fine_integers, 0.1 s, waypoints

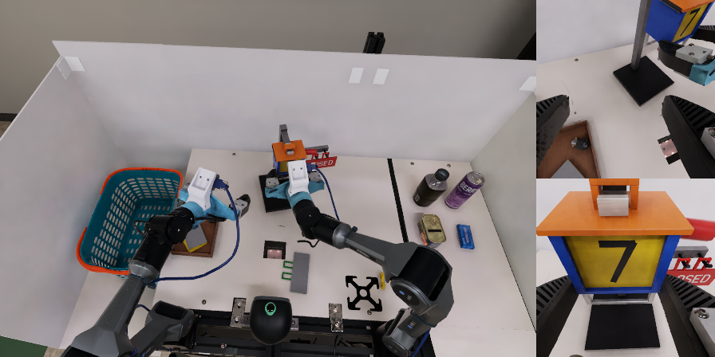R 410 3 198, 90 21 -39, 23 -97 0, 80. L 305 175 232, 75 -36 -56, -39 -92 7, 96. Camera -142 44 952, 57 2 -82, 6 -100 1
41010,290,19845,-24973,-2835,-16592,7981,30461,17524,23230,25320,-4658,13308,9617

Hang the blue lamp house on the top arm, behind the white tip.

41042,442,19051,-24940,-2930,-16528,3927,30516,17512,23193,25176,-4743,13382,9660
